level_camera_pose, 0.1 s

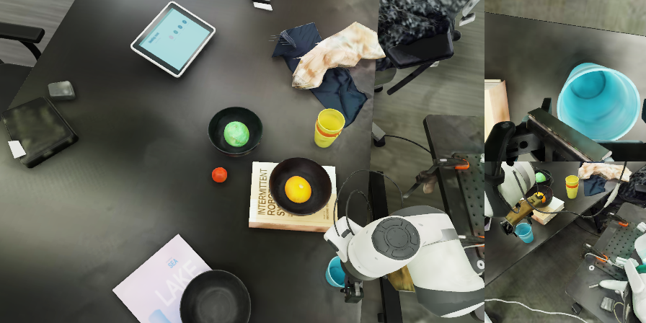R 252 897 139, 0 100 0, -7 0 -100, 89. Camera 976, 0 90 44, 100 0 0
R563724285500600500493500400089

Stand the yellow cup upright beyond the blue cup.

R563720285500600500493500400089
